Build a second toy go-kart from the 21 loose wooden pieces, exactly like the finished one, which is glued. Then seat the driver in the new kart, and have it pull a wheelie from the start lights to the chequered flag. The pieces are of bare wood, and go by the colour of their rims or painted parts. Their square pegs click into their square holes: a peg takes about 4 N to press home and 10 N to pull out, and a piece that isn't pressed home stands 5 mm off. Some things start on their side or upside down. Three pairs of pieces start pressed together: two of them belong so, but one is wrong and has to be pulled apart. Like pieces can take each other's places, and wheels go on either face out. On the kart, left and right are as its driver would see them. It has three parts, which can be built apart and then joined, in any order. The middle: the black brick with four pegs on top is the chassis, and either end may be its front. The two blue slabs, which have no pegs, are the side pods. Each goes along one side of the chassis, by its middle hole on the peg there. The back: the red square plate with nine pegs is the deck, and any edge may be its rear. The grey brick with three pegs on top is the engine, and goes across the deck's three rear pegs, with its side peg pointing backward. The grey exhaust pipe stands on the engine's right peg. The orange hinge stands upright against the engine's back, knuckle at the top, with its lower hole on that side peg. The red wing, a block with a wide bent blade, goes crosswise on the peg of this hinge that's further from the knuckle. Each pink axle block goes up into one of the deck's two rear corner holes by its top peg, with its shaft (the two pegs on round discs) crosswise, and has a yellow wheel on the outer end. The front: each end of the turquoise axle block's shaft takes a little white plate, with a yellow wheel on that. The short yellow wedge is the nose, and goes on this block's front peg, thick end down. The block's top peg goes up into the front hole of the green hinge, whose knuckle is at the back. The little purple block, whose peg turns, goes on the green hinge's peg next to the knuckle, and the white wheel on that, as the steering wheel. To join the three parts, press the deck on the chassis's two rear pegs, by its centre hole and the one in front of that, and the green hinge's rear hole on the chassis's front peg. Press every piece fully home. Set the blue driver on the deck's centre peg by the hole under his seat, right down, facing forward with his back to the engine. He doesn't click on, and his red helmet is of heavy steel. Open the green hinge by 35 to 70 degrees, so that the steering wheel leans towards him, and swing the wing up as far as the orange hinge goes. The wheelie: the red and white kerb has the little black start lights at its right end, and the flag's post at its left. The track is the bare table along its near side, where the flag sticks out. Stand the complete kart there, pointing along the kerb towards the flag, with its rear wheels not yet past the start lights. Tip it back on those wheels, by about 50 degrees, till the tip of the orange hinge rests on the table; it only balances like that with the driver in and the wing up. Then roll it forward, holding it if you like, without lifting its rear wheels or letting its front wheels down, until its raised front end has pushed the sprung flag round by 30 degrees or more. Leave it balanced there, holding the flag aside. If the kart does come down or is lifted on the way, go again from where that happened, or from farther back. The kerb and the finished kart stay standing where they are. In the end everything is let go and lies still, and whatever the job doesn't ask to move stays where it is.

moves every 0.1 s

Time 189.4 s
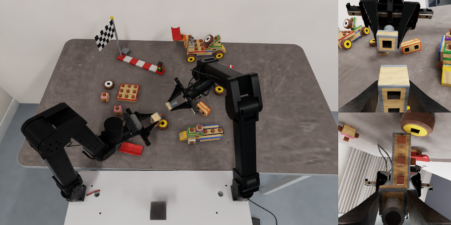C558 R498681370417539461551529419031 L486687360578521559554525420031

R503502497501498498490 L497500498500500500490
R501501496500498499490 L498496499502501499490
R499500495499497499490 L500493499503501498490
R497500495 L502490500503501498490
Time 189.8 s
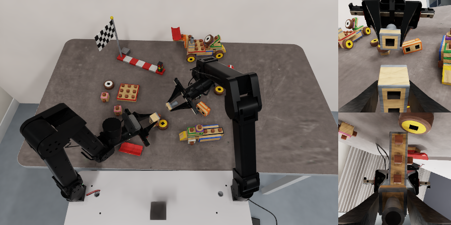C558 R498680369417538459553528420031 L485686360578519560555525420031

R497500494499498500490 L504488500504502497490
R497500495499498500490 L504490500504502497490
R498500495499498500490 L504490499504502497490
R498500495499498500490 L503489499504502497490
